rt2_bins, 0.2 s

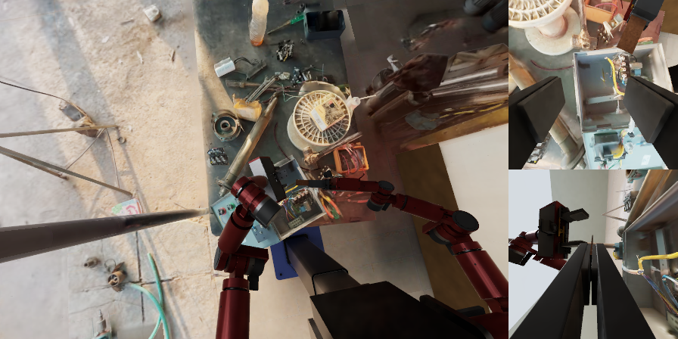R 474 47 222, 23 97 -1, 1 -1 -100, 1. L 517 168 251, 8 -47 -88, -98 -20 2, 58. Camera 467 270 1009, 12 -2 -99, -18 -98 0

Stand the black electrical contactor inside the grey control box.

0 124 133 128 129 129 115 255 138 149 123 130 129 158 1
